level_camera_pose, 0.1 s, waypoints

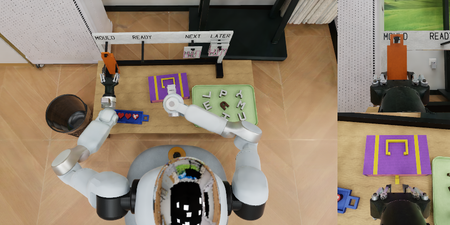R 2 1298 456, -3 94 34, 99 0 11, 32. L -331 1186 643, -1 -12 99, 100 0 1, 60. Camera 1584, -1 96 29, 100 1 0
R500825364497594534599500511032 L417796411499488599600500501060

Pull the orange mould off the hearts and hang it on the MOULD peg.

R500825364496594535599500511032 L417796415499490599600500501047
